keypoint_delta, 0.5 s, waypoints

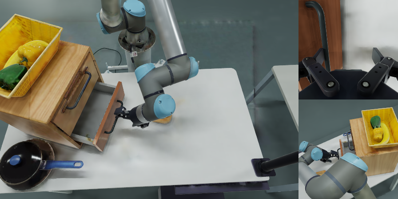R -120 817 328, -56 81 15, 78 58 -22, 88. Camera 887, -1 88 47, 100 1 0

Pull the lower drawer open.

R533502490503503500496497502
